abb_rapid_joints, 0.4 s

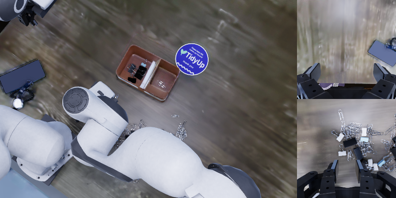R joints 33 24 39 -125 -27 141 53, 170 215 95, 2 -2 -100, -12 -99 1, 29. L joints 10 -34 16 -145 11 111 63, 325 488 327, -2 2 -100, -100 -1 2, 85. Camera 156 -9 1252, 14 10 -99, 57 -82 0
T_ROB_R: MoveAbsJ [33.0,23.8,39.2,-125.5,-26.7,140.8,52.9], vmax, fine, tool0;
T_ROB_R: g_MoveTo 29.0;
T_ROB_L: MoveAbsJ [10.3,-34.3,15.7,-145.4,10.8,111.4,63.3], vmax, fine, tool0;
T_ROB_L: g_MoveTo 85.0;

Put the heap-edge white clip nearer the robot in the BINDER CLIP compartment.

T_ROB_R: MoveAbsJ [34.8,30.9,36.7,-122.9,-31.6,144.1,50.1], vmax, fine, tool0;
T_ROB_R: g_MoveTo 29.3;
